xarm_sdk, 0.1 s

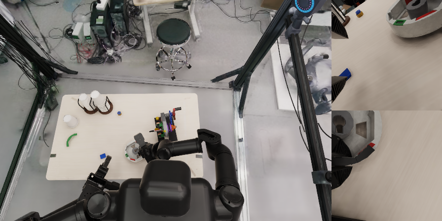R 320 146 18, 42 26 -87, 52 -86 0, 14. L 224 365 50, 70 -1 -71, -59 54 -60, 59. Camera 48 -5 1288, 38 0 -93, 0 -100 -1
right.set_servo_cartesian([319.7, 145.9, 17.7, -179.9, -29.7, 31.0])
right.set_gripper_position(127)
left.set_servo_cartesian([223.5, 364.6, 50.0, -140.1, 21.9, -115.1])
left.set_gripper_position(536)

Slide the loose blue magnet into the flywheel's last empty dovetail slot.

right.set_servo_cartesian([319.6, 145.8, 17.7, -179.9, -29.7, 30.9])
right.set_gripper_position(0)
left.set_servo_cartesian([222.1, 376.3, 43.4, -145.8, 29.3, -120.4])
left.set_gripper_position(538)
